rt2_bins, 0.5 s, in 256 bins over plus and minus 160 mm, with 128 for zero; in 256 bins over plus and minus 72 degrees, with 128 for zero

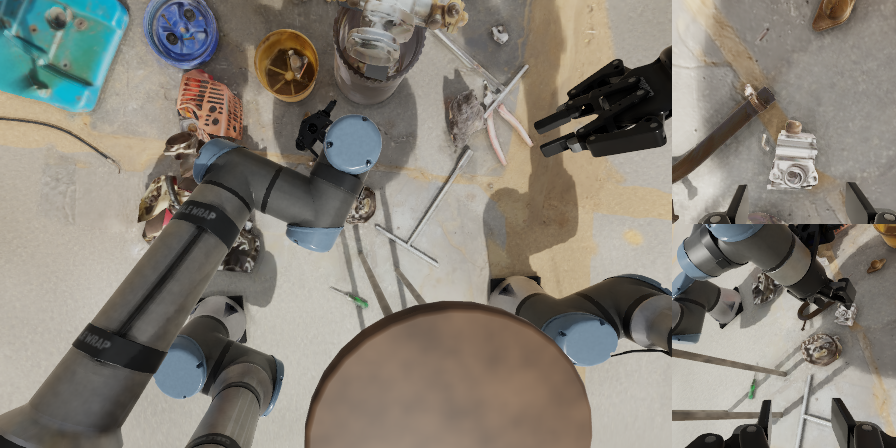R 400 -211 374, -33 65 -68, 74 -27 -61, 44. L 402 57 80, 0 0 -100, 74 -67 0, 68. Camera 343 94 761, -12 -2 -99, -6 -100 3

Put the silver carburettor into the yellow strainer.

0 128 128 128 128 128 128 128 129 129 89 128 128 124 56
